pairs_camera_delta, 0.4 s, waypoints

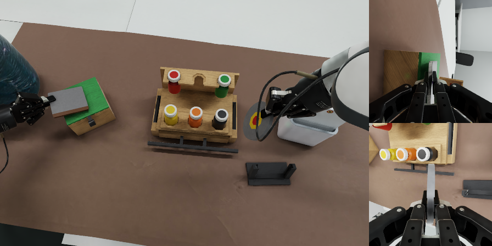R 198 -22 565, -43 29 86, 89 27 36, 10. L -426 -72 755, 67 -42 61, 29 -60 -74, 9. Camera 777, 1 -42 -91

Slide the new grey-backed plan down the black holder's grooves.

R: position x=+1 y=+0 z=-1 rotation rx=+0.1 ry=+0.2 rz=-0.1 grip=-10 | L: position x=+21 y=-7 z=-85 rotation rx=-13.3 ry=+3.1 rz=+0.9 grip=-9
